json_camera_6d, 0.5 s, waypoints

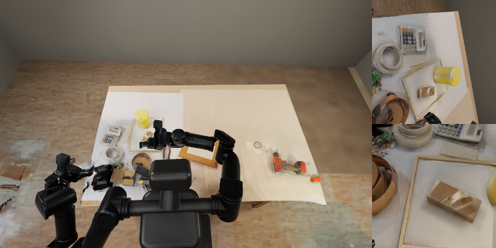R -231 150 1298, -49 37 79, 87 15 47, 107. L -511 197 1071, 27 -34 90, 94 30 -16, 107. Camera 1308, 2 -51 -86
{"right": {"position": [-0.231, 0.150, 1.298], "rotation": [-0.060, -0.917, 0.395, 0.868, 0.148, 0.475], "gripper": 0.107}, "left": {"position": [-0.511, 0.197, 1.071], "rotation": [0.218, -0.888, -0.405, 0.938, 0.305, -0.163], "gripper": 0.107}}

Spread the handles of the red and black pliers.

{"right": {"position": [-0.140, 0.168, 1.353], "rotation": [0.041, -0.865, 0.500, 0.995, 0.081, 0.058], "gripper": 0.107}, "left": {"position": [-0.511, 0.197, 1.071], "rotation": [0.218, -0.888, -0.405, 0.938, 0.305, -0.163], "gripper": 0.107}}
